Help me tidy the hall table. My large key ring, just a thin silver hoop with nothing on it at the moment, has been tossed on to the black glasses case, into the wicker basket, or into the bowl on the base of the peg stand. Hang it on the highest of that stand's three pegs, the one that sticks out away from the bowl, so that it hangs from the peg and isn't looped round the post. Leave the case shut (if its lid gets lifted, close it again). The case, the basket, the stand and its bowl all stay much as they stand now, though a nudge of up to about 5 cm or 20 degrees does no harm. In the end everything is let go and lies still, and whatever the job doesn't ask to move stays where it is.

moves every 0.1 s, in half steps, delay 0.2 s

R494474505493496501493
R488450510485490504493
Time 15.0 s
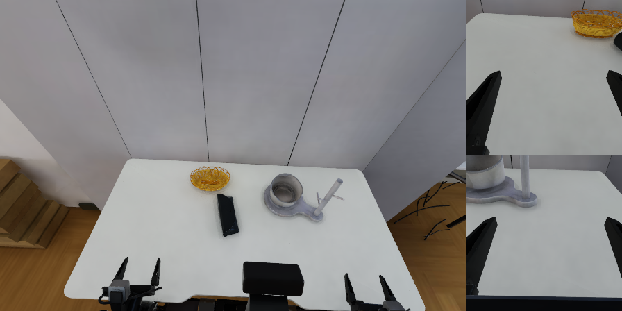C547 R602675292506502600600497494098 L435677302501504600600495499097

R479424528474486506484
R470416546465480505487
R465420568461480506482
R457430583458476506488
R460456583461482504483
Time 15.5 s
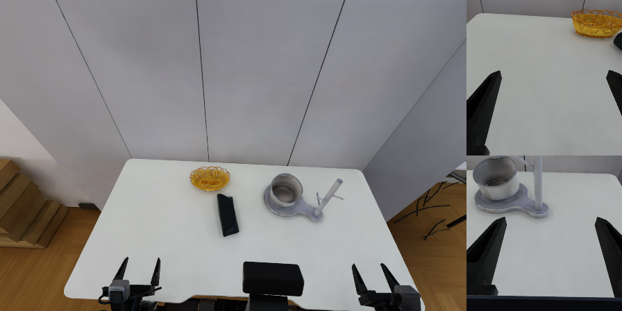C547 R597655298494515599600501506076 L435677302501504600600495499097

R461474579467486501488
R455486571469482500493
R470490548479488499500
R470498548480490498489
R461498553479488499489
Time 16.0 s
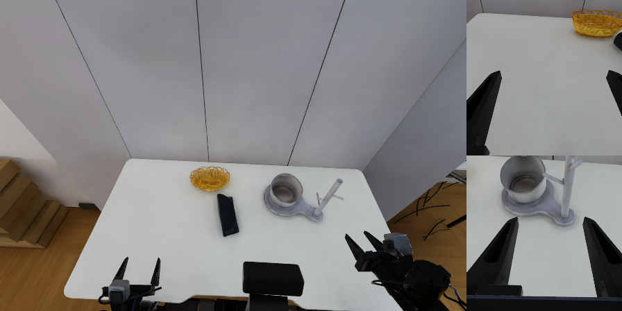C547 R589645314483536592598506516059 L435677302501504600600495499097

R453492565479486499494
R466502549482492500500
R463510549482492500489
R455512553480490498489
R449510563477488498494
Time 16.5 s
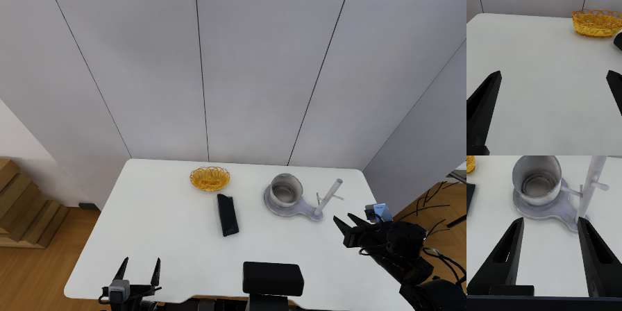C547 R582643325476547585597509522045 L435677302501504600600495499097

R463516546482492497500
R461522548483492498490
R454524548480492498490
R446524557477490498493
R460526543482492497500
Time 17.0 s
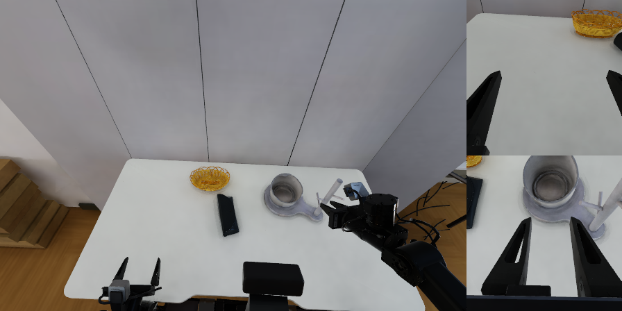C547 R573644337471556578596511527031 L435677302501504600600495499097

R460534543482494497489
R457538546480494498490
R449540555479494497494
R464538538482496497500
R465546539482496497500
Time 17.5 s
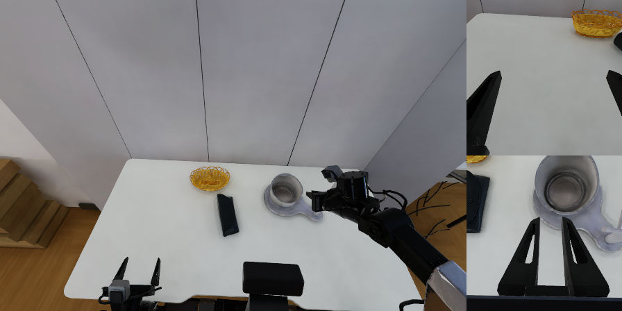C547 R564649348469566568595514529021 L435677302501504600600495499097

R465550542481496495500
R458554553479496497500
R470548536482498497500
R477554535483500496500
R481554534483500496500
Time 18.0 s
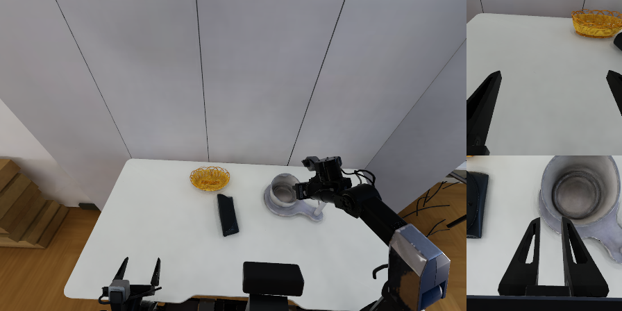C547 R557656357470574560594516529020 L435677302501504600600495499097

R480550535485500497500
R483550530482502497500
R488536520487500497500
R492530515492500499500
R496528511492500499500
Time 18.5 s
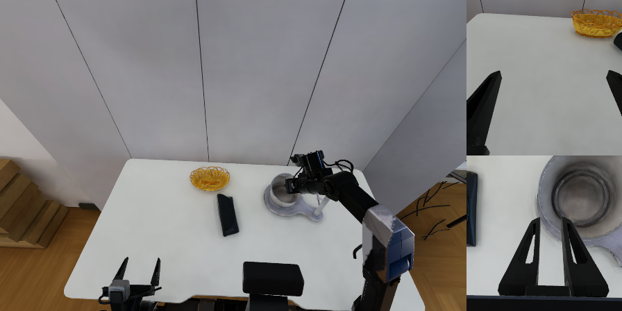C547 R554666365472581551595517525020 L435677302501504600600495499097

R496520511493500498500
R498518510493502498500
R499518508494502499500
R499518508494500499500
R499516508494500499500
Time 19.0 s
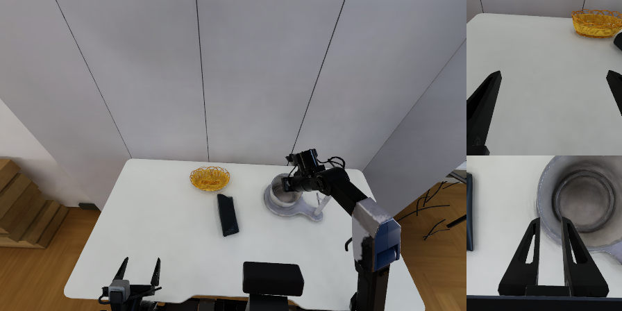C547 R553670368473583548596517524020 L435677302501504600600495499097

R498514507
R500510503
R500506500
hold
hold
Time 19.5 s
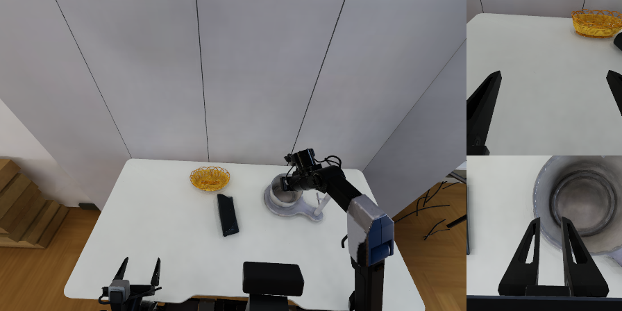C547 R553673369474585546596517523020 L435677302501504600600495499097

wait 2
R508506501496494485495
R518512506493490470495
R519518513492488462500
R516526516489486462500
R511532514489484462500
R515542511495484463500
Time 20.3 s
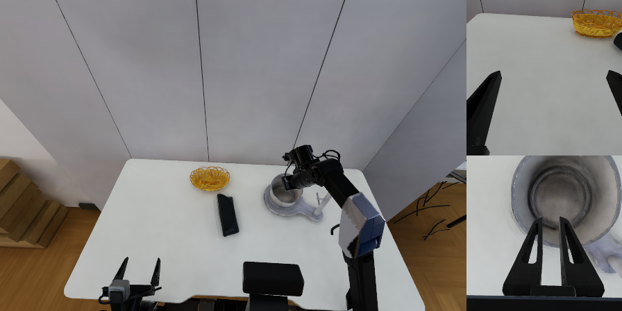C547 R558672370490590542596497529016 L435677302501504600600495499097

R504540507495490478500
R496524501496496493500
R496506498
R496498498
R496496498
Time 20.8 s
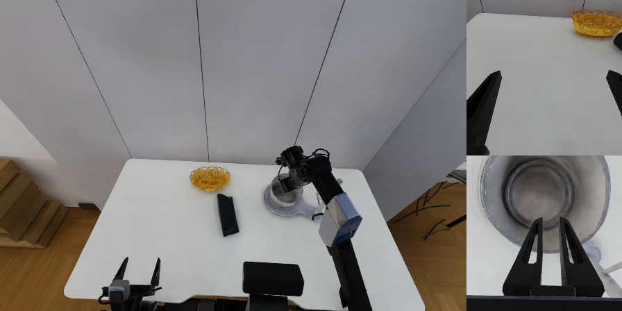C547 R561678372503592539592482536016 L435677302501504600600495499097

R496494495
R497496497
hold
hold
hold
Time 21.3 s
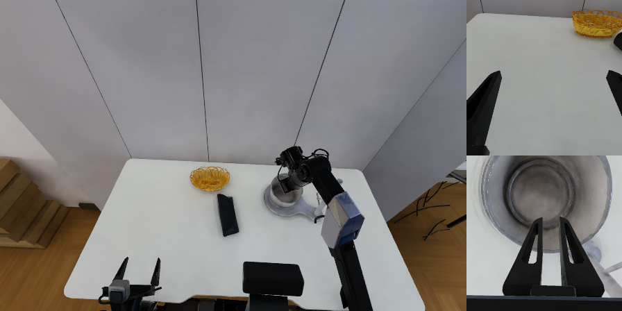C547 R560678372503592539591482536016 L435677302501504600600495499097

hold
hold
hold
hold
hold
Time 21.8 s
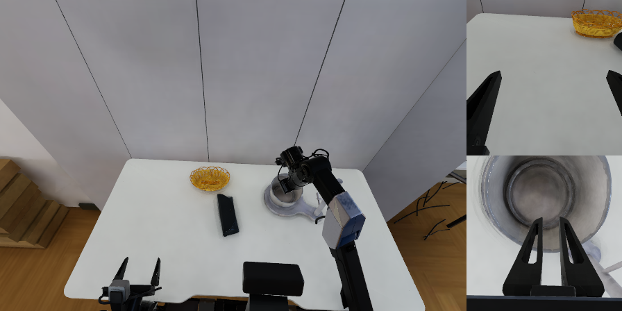C547 R560678372503592540591482536016 L435677302501504600600495499097

R510514509498486494492
R521528519495472488492
R530542524493468485504
R537548529493470485506
R526560528494484492500
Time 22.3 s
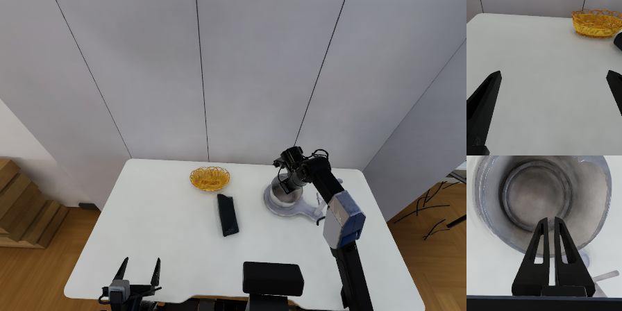C547 R562681374502592539581475553010 L435677302501504600600495499097

R515562524496496498500
R508552516
R507540512
R507534512
R506530511
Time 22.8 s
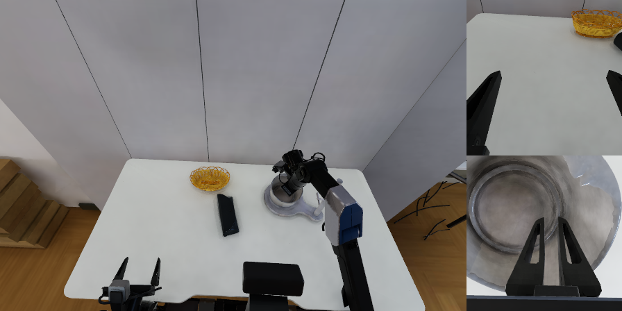C547 R565691379503593538576473560014 L435677302501504600600495499097

R505526509
R506524508
R507518505
R507516505
R505516506
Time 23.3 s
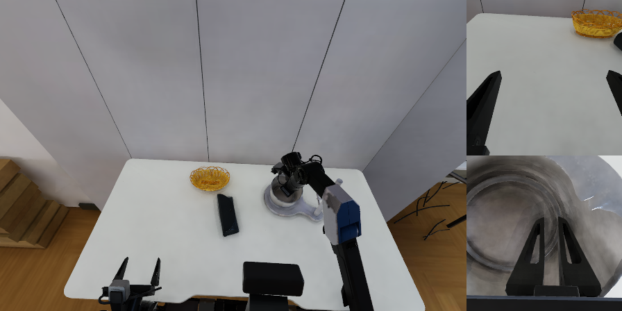C547 R565697381503593538576474560014 L435677302501504600600495499097

R505520506
R505520503
R504514502
R506510501
R506510501497500500486
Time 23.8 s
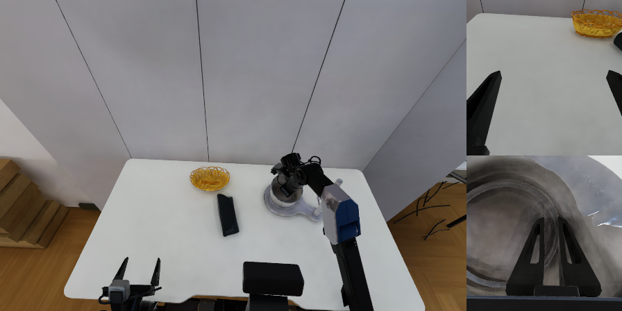C547 R565698382503592538576473560014 L435677302501504600600495499097

R506510501497500500486
R506510501
R506510501
R504508499
R504508499
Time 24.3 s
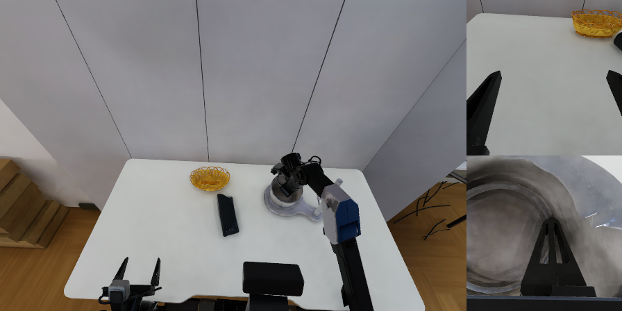C547 R565698383502592538576474560000 L435677302501504600600495499097

R504508499
R504508499
R504508499
R504508499
R503508497
R502508499
R503506500
R503508497
R503508497
R503508497
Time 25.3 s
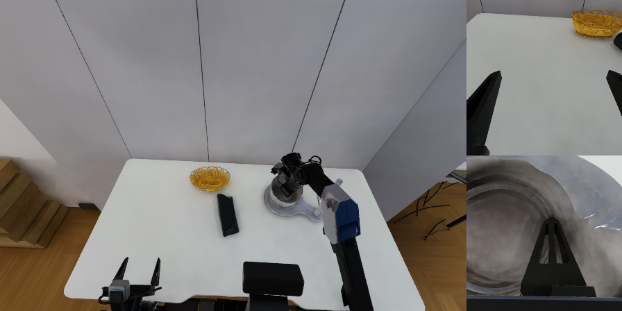C547 R565698383502592538576474560000 L435677302501504600600495499097

R503506497
R503506497
R503506497
R503502497497502500516
R505498496497502500516
R502500496497500500513
R497494500
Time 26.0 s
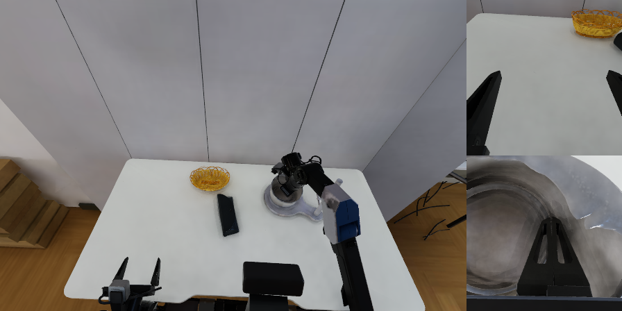C547 R566699383502593537576474560014 L435677302501504600600495499097

R497494500
R497492500
R497494500
R497494500
R497494500
R497494500
R497494500
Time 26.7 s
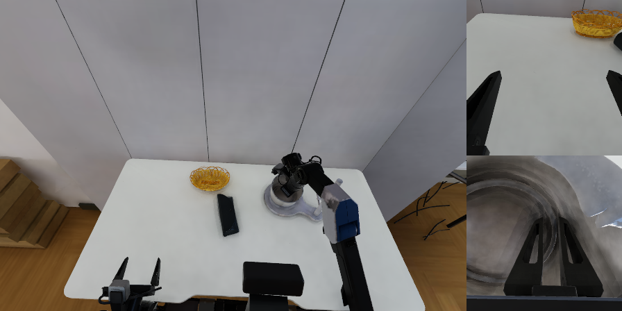C547 R566699382502593537576475560015 L435677302501504600600495499097

R498494501
R498494501
R498496501
R498496501
R498496501
R498496501
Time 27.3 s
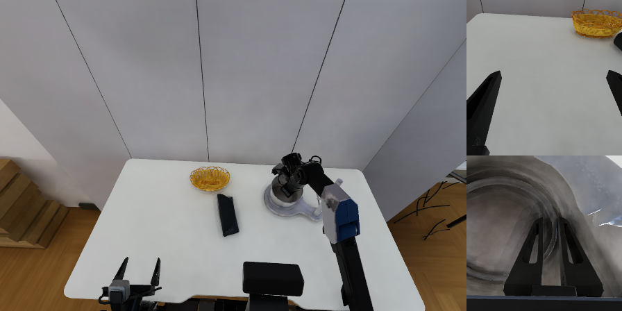C547 R566699382503593536576475560016 L435677302501504600600495499097

R498496501
R498496501
hold
R503502503500500500494
R504508505500500500494
R502510506
R504508505
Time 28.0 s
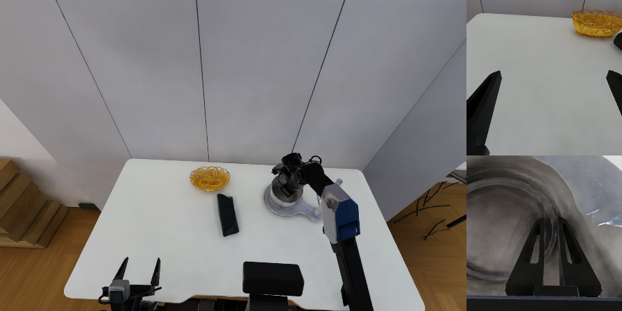C547 R566699382502593536576475560012 L435677302501504600600495499097

R504506502
R506508501
R504508502
R504506499
R504506499
R504506499
R503506500
R503506500
R503506500
R503506500
R503506500
R502506499
R502504499
R502504499
R502504499
R502504499
R502504499
R502504499
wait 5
R503502500
R503502500
R503504500
hold
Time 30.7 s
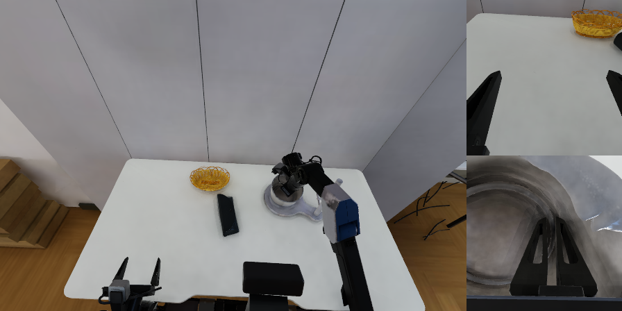C547 R566699384502593537576474560010 L435677302501504600600495499097

hold
hold
R502502499500500500490
R502502499500500500490
R500502497499500498495
R500502497499500498495
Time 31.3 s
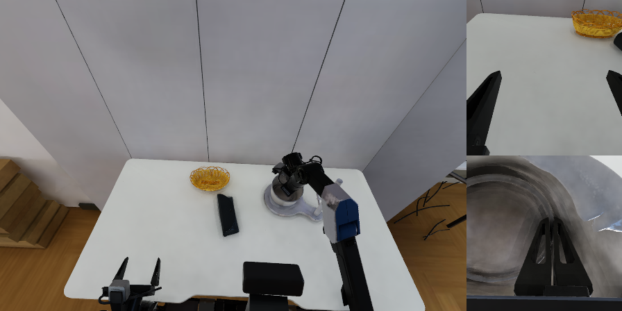C547 R566699384502592538576474560005 L435677302501504600600495499097

R502502496499500498496
hold
hold
hold
hold
